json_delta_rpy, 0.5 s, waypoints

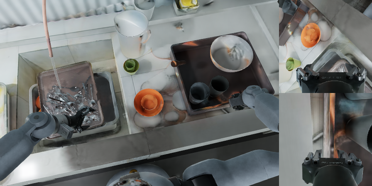R 326 -679 83, 22 -16 -96, 97 -7 23, 45. L 408 119 249, 19 -54 -82, -62 58 -53, 90. Camera 75 -30 1253, 37 -10 -92, -27 -96 0

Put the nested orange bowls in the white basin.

{"right": {"position": {"x": -7.5, "y": 6.5, "z": 77.1}, "rotation": {"roll": -0.1, "pitch": -0.1, "yaw": 0.0}}, "left": {"position": {"x": -0.2, "y": 0.0, "z": 0.0}, "rotation": {"roll": 0.0, "pitch": 0.0, "yaw": -0.1}}}
